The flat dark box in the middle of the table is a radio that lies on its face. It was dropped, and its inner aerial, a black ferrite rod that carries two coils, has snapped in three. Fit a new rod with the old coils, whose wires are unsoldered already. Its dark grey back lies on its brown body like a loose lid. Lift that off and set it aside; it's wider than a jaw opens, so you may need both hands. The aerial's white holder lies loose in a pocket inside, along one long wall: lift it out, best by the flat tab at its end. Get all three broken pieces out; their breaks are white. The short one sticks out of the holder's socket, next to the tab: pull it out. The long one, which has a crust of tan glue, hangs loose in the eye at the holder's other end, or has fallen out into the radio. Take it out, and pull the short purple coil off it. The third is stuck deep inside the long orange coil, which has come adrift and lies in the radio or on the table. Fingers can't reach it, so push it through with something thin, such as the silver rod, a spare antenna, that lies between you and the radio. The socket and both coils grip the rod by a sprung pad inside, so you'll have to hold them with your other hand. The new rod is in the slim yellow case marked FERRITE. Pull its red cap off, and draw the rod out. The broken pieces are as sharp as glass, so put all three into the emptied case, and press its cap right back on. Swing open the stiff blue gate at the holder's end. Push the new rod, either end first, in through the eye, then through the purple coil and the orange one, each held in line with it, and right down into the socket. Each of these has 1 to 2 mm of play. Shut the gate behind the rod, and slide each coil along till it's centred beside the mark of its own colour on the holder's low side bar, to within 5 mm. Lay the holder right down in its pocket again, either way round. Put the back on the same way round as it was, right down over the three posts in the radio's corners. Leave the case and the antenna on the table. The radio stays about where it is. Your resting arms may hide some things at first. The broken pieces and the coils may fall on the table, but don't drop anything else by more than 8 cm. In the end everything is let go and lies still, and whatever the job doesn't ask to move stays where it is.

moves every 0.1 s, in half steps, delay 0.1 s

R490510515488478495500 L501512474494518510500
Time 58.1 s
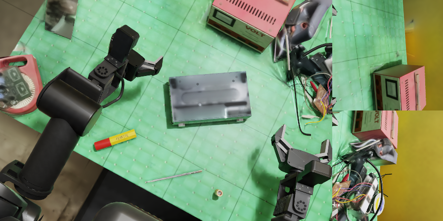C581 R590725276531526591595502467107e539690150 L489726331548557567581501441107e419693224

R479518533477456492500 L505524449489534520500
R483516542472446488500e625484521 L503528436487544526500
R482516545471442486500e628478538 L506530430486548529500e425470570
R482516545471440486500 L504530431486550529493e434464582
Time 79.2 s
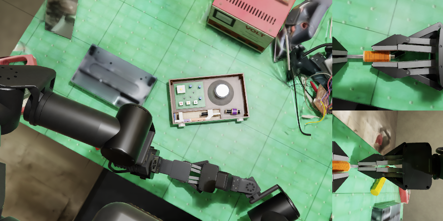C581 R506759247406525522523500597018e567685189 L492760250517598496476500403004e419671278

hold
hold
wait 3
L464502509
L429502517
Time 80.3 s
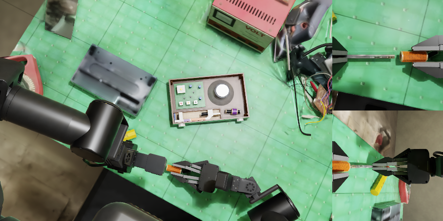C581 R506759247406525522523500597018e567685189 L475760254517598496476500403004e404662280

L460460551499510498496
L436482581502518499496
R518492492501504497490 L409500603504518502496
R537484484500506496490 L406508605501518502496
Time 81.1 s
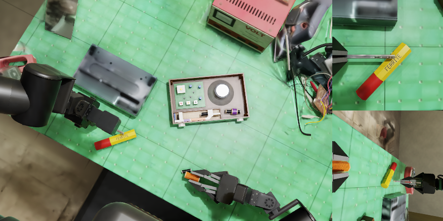C581 R521758240410531531533500594018e579680179 L448757285516598492453501412004e384639279

R553514476500510496490 L474546515
R522522490 L489536501
R502512499 L501516495
R500504500 L500506496
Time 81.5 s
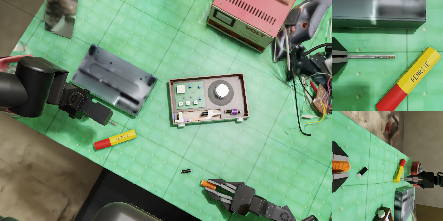C581 R531761236413534536538500593018e580679175 L443764290516598492452500412004e385642279

R503500501500500500514 L500504496500500500514
R503500501500500500513 L500504496500500500514
R503500501500500500510 L497502495498500501511
L496502498
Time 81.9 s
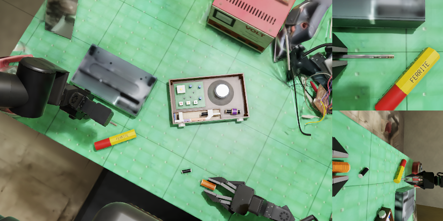C581 R531762236413534536538500593029e580679176 L444765289516598492452500412015e385642279

hold
hold
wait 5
L506468499
L512438500
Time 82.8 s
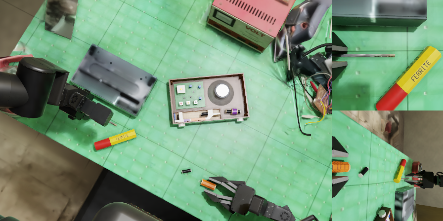C581 R531762236413534536538500593030e580679176 L443764289515598491452499412016e385642279

L553436509504492500500
L588452509505482501500
L630474502502482499500
L646490502502480499500
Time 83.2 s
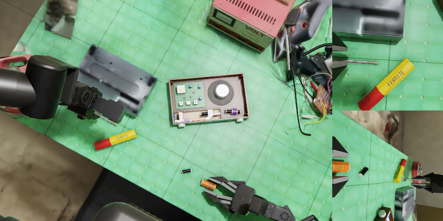C581 R531762236413534536538500593030e580679176 L454755288514599493461498408016e389642281

L653496502503480501500
L650498497501480502500
L650498497501480502500e623584501
L650500497501478502500e628582487
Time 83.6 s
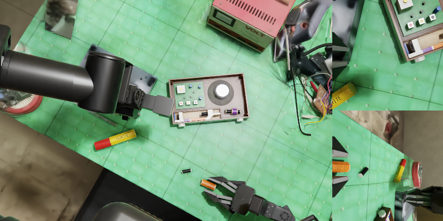C581 R531762236413534536538500593030e580679176 L483754289512599496476499403016e411654288

L650502488500476500500
L648502489500476500500
L649500491498476501500
L646500490498476501500
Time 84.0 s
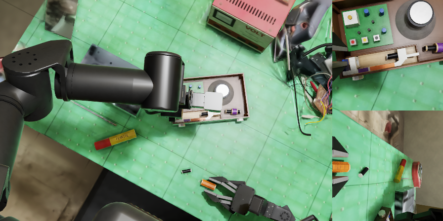C581 R531762236413534536538500593030e580679176 L512755289510599499493500400016e439667283

L644498494499478503500
L639498494499478503500e662454460
L586492497500486500500e597458481
L527490515505496501500
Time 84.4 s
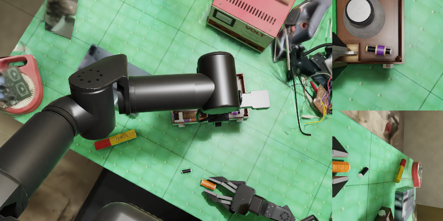C581 R531762236413534536538500593030e580679176 L538755286509600498509498400016e467666275

L500498512
L501498509
L501496509e498504497
L501498506e497508495
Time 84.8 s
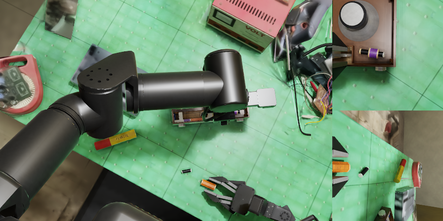C581 R531762236413534536538500593030e580679176 L540755288508600500510500401016e471663275

L500500493
hold
L500498504
hold
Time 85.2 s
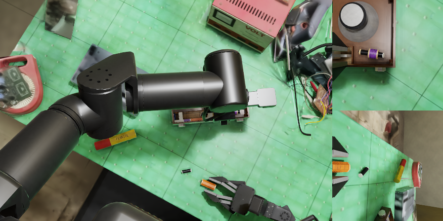C581 R531762236413534536538500593030e580679176 L540755287508600500510499401016e471663275

hold
hold
hold
L500518500
L502534499
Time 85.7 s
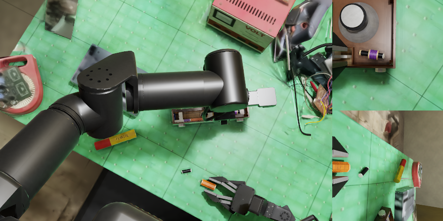C581 R531762236413534536538500593030e580679176 L540755287509600500510499401016e471663276

L496532505
L496522509
L496520509
L500500500500500500500
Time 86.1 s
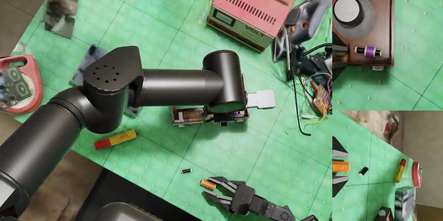C581 R531762236413534536538500593030e580679176 L541758287510599499510498401018e472660277

L500500500500500500500
L498512501
L495508496
L500502496
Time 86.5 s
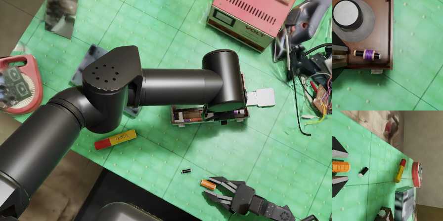C581 R531762236413534536538500593030e580679176 L541758288511599500510499401018e472660277

L500502496
L496504493499500503493
L492506493499500505493
L493510495500500504495
L498510501
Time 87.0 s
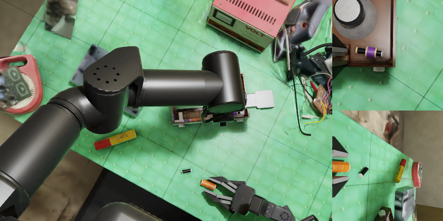C581 R531762236413534536538500593030e580679176 L540759287510600500510499401012e472660277

L501510502
L501512502
L500508500
L500504500
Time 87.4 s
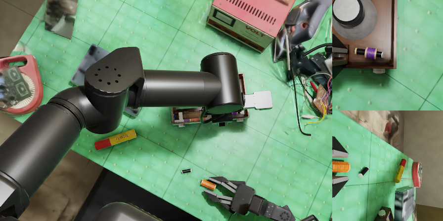C581 R531762236413534536538500593030e580679176 L540761287510599501510500401012e472660277

L501502497499500505488
L501502497499500505488
L502502499500500504495
hold
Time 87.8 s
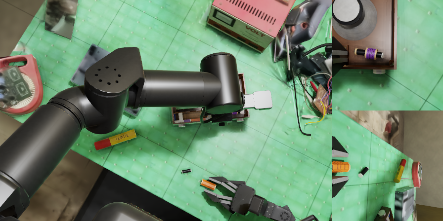C581 R531762236413534536538500593030e580679176 L540761287510599501510500401005e472660277

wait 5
L500492500500500500496
L500484500
L502472503
L505464509
R506476499 L506450510
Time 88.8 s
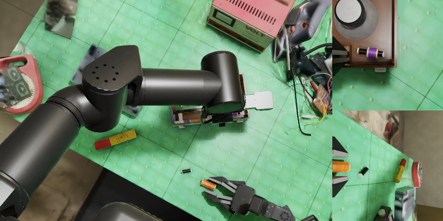C581 R531762236413534536538500593030e581678175 L540758286510600500510499400005e471660278

R511452496 L505440509
R514450513482508513500 L501426506504502495496
R507458528464516530500 L497420502505504493496
R499464535456518536500 L488442495521522476496e416494546
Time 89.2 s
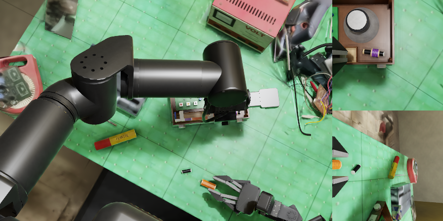C581 R533754238412531537542512590030e587673172 L540746286511599502509501400005e466658282

R500468537456518536500 L482466489537540460496e378502549
R501466541456518536500 L461484481543548459496
R500466544456520536500 L459486473542546457496
R502464543456520536500 L458488467541546458496
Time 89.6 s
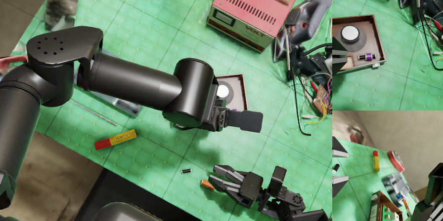C581 R532747245411519542545553572030e589671172 L538738284541589521486529405005e446657290

R502464543456520536500 L456490468539546459496
R503464545456520536500e504496500 L455490470540544461496
R503466545456518536500e502498499 L455490473540544461496
R503466545457520538492 L456492472542544460496
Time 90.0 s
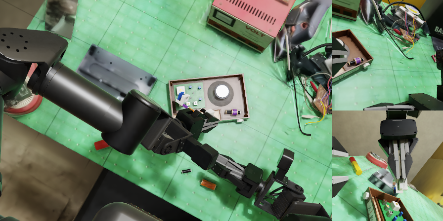C581 R532741254414510550534584542030e591669173 L533734278575562524472563427005e426655292

R502468543457520538492 L455494477542542460496e444496491
R499466542456520536491 L456496479543542462496e460500491
R501466546458520535495 L454498480541540463496
R502466543458518535495 L461496481538540462496
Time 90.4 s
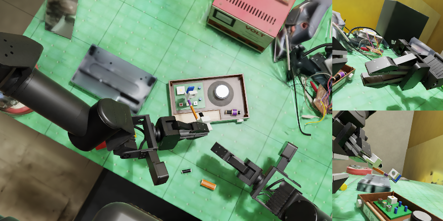C581 R533734263421505561511599507020e591669174 L526730271596527510478589461005e417654291

R502468543458518535500 L466494485540540461496
R501478525477510520500 L483498494523522480496
R497490506496500505500 L497504502506504499496
L504494502
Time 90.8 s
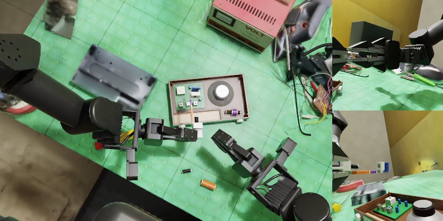C581 R533730270427505568492598484017e591669175 L520730268599508492491598484005e418655290

L504494502
L503496505
L502496503
L502496503
L501498502
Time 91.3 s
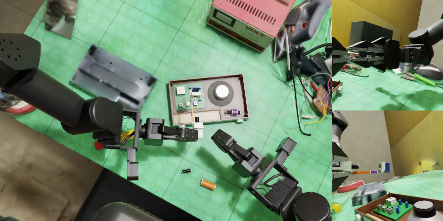C581 R533729270427505568492598484017e591669175 L521729268599508492491598484005e418655290

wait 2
R483502503
R467502507
R460500507
R465500504
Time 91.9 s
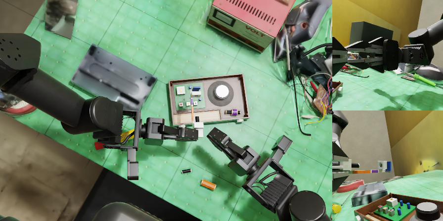C581 R529730271426505568492598484017e590670176 L521729268599508493491598484005e418655290

R473498502
R478498499
R489500497
R496502498
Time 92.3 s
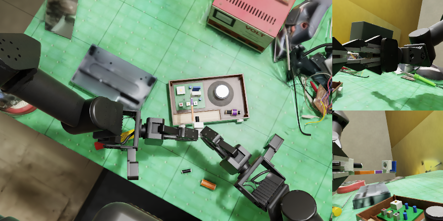C581 R524729271426505567492598484017e589671176 L521729268599508493491598484005e418655290

R499502498500502500484
R499502498500502500484
R499500498500500500493
hold
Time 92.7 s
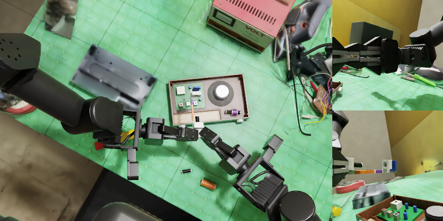C581 R524729272427505568492598484005e589671176 L521729268599507493491598484005e418655290

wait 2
L500500500500500500515
L501500502500500500515
L501500502500500500512
hold
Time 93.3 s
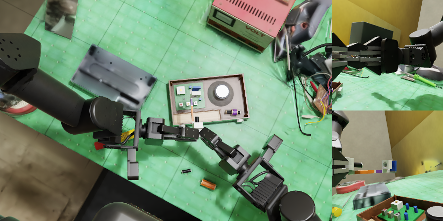C581 R524729271427505568492598484005e589671176 L521729268599507493492598484016e418655290

hold
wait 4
L469500511
L440500520
R508508486514488480496 L431510524493496508500
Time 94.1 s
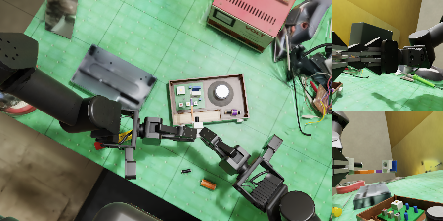C581 R524729271427505568492598484005e589671176 L517729269599507492492598484018e416654290

R517516474530474460496 L440516516487492517500
R529516474537470451496 L457518506471486535500
R529514474537468449496 L471520498461482548500
R527514471537468449496 L480512493458480547500
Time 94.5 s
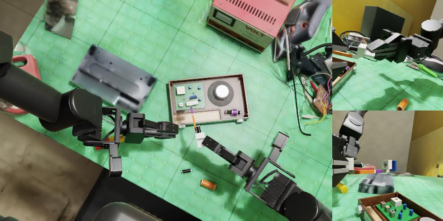C581 R527733265418515555522597507005e592667176 L507734271596526497474591467018e407649290

R527512471538468450496 L481516490458480547500e460476491
R527514471538468450496 L483516491458480547500e470482492
R527514471538468450496 L486516492458478547500
R527514471538468450496 L493518488459480549500
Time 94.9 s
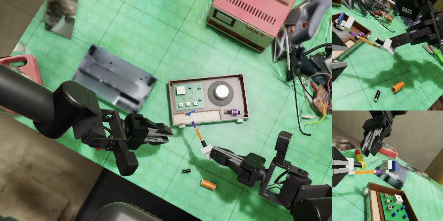C581 R532738258415534541550576541005e597661174 L502739269580560496452560436018e402644290

R527514471537466449496e513478474 L500518488461482548500
R526514469537466449496e512480472 L519530485466484540500
R525514472539468452496 L531544482470486536500
R524516470539468452496 L534548478472488532500e572540509
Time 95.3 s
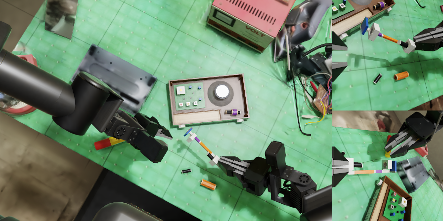C581 R538742251423555532558538572005e600657170 L502746266556581485449520416018e409644293

R524516470538468450496 L534546478473490529500e570542501
R518526478526478465496 L523526487484494516500
R510538485516486479496 L511508496
R503556494508494491496
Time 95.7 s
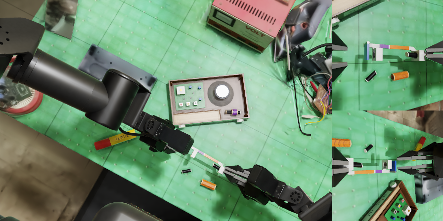C581 R543747245436570533548503588005e601654166 L507753263544586476452500412018e420650294

R496566498
R496554500
R496536500
R497514502
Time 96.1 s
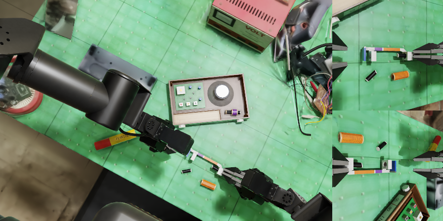C581 R543758245437571533547500588005e599659169 L507753263544586476452499412018e420650294

R498504501
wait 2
R497498502
R497498502
hold
L531504485
L558508469
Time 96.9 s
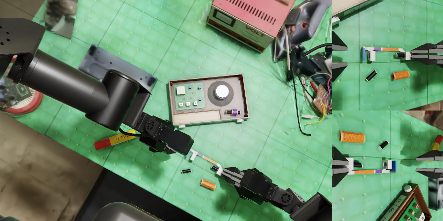C581 R543759245437571533547500588005e598660169 L508754262544587476453499412018e422651293

L588506452502502499505
L598510446500500500505
L602508441e584550470
L595508445e576548463
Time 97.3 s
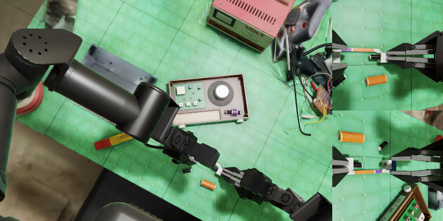C581 R543759245437570533547500588005e598660169 L524755254543587477453500412022e436657291

L562520460
L533532477
L508534493
L503526494
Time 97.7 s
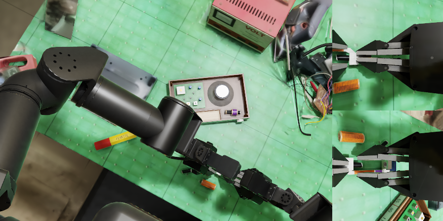C581 R543759245437570533547500588005e598660169 L536760248544587476453500412022e446664286

L501514497
L498506497
L499502498500500500478
L499500498500500500478
